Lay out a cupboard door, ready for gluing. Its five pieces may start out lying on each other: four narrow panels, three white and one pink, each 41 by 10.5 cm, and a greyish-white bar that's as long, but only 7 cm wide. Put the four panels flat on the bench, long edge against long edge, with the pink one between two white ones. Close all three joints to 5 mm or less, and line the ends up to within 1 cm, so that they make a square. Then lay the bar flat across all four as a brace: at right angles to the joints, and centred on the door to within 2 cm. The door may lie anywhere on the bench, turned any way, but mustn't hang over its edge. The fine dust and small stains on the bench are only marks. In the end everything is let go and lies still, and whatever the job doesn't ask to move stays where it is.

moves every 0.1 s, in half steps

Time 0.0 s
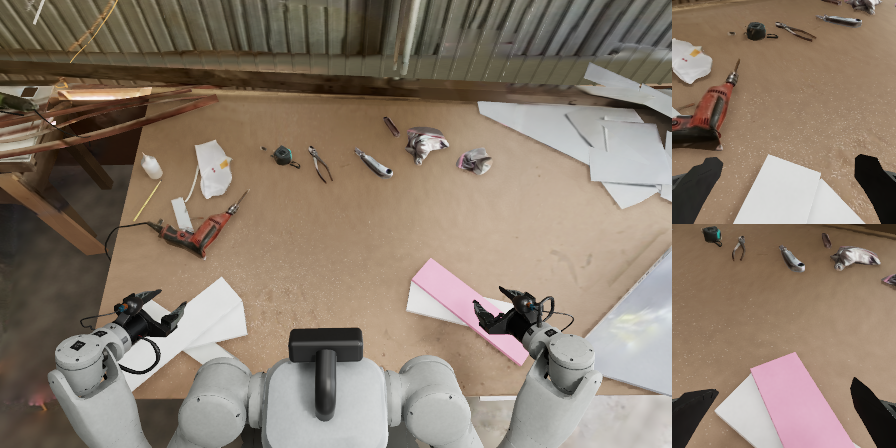C560 R600749341470558576593500537082e583752234 L400750341535558574591498459083e412751234

R480506503498494498460 L494506496500500502460
R459512508498490498460 L490510493500498502460
R427524514496482494460 L483520487498496504460
R405532519494476492460e511470479 L475526483498496506460e506466460
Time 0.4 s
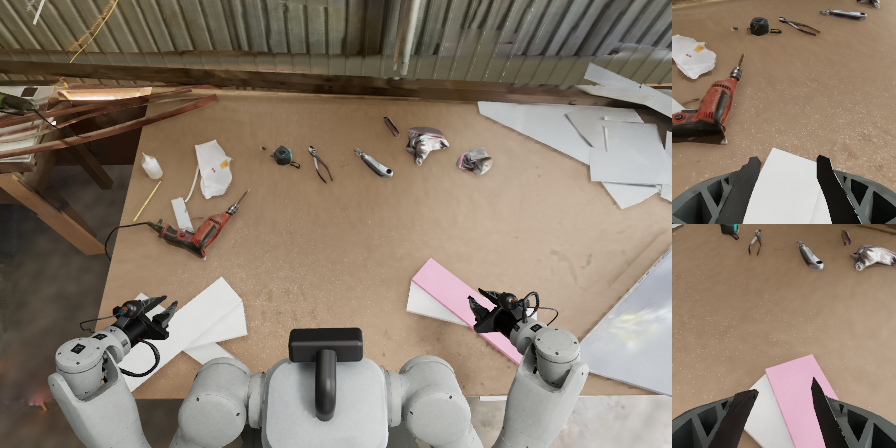C560 R590752343466560572590498544029e584752234 L398752340533558575591501460031e414751232

R383536521494468492463e523462481 L469532476498494506462e509456450
R373544517493466490480 L466542468494494508477
R372544531495464490500 L460546466493494510500
R377546545495462488500 L456548465493494510500
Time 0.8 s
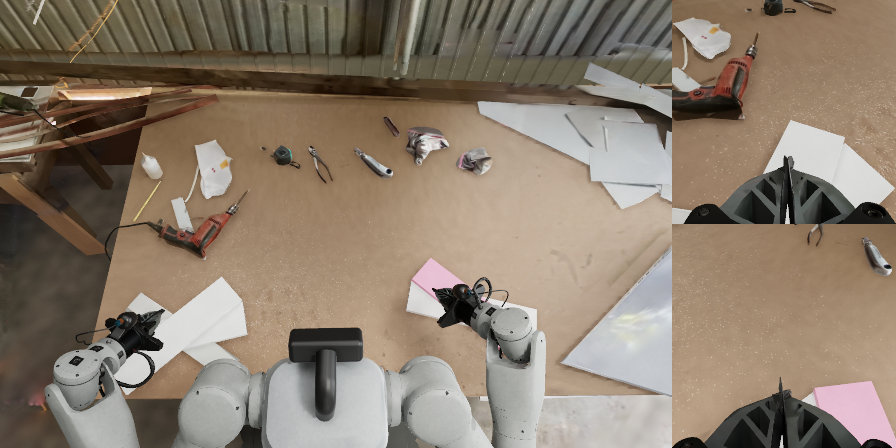C560 R566761349455566561577493564000e591747236 L391760334526562574593506463000e416745225

R377542547497462488500 L454550463493494510500e514470469
R375538541499464488500e575480592 L454550463495494510500e512464469
R370536531499466490500e566478598 L454552459493496512500
R369536521499468490500 L456552459491496512500
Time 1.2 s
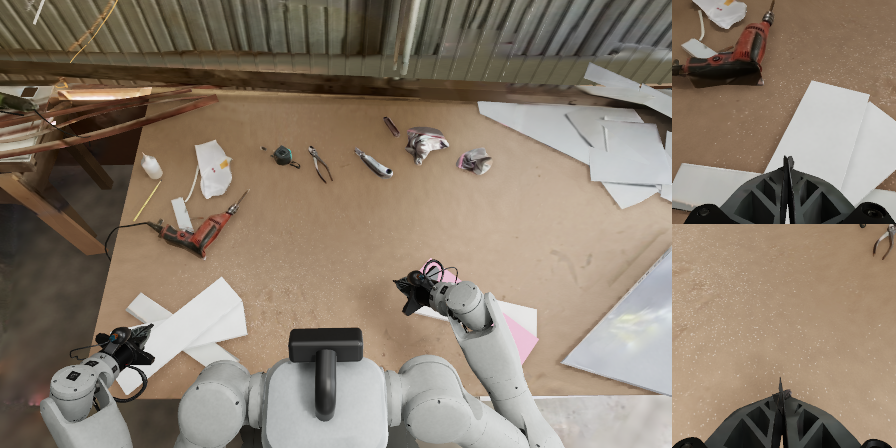C560 R542769357448571548559488580000e604744255 L381769327518567572593513465000e419740220

R368534504501468490500 L454548461493498510500
R368534494501468490500 L454546463493500510500
R368534494503466488500 L454548461493500512500e497476488
R370534501505466488500 L454546463493500512500e497474488
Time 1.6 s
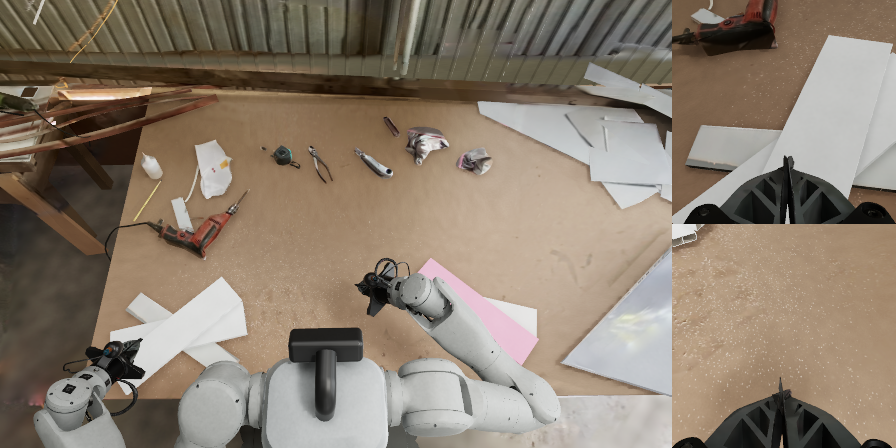C560 R516776358445574537539483591000e606746278 L372778320512570570591520464000e419738218

R371534513505466490500 L454548459491502512500
R369536519505464490500e438532633 L454546463493502512500
R372536525507464490500 L454544463493504512500
R374538523509464490500 L452544463493504514500
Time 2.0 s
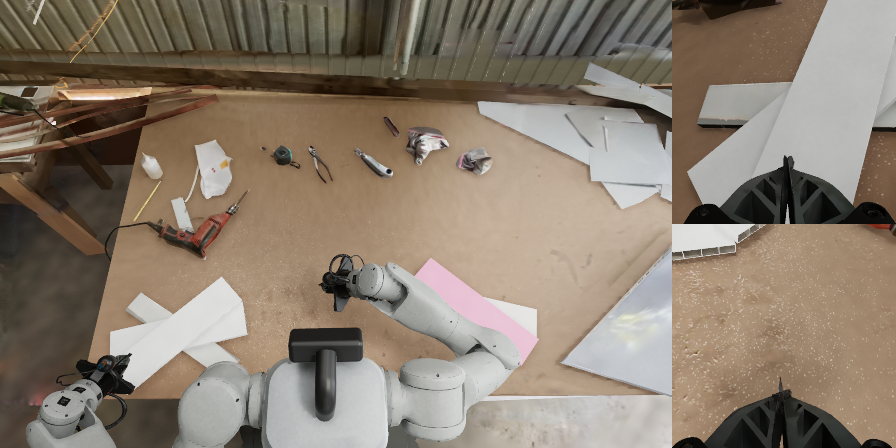C560 R490784361442577526514477596000e593752304 L363787313507575566588526461000e418736218

R376538523509466490500 L452544463493506514500
R374540523509466488500 L454544463493506512500
R374538525511466491500 L454540465493506512500
R376538525511466491500 L456536467493506512500e480486505
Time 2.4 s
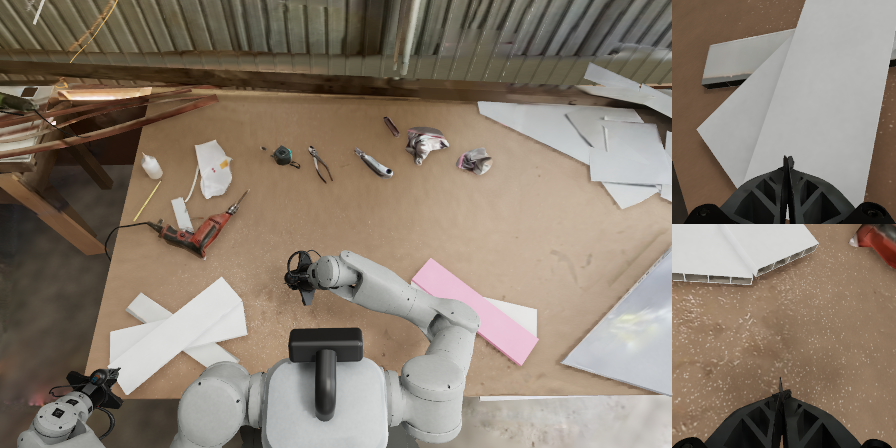C560 R464792366441579517488470595000e574753322 L353796305503578563583533456000e415735219

R380542525511466491500 L460532472495508512500e480486505
R380542525510466493500e379494543 L464532470493508510500
R388540526510470495500e380492529 L469528474496506508500
R391538522508472494500 L471522480496506508500
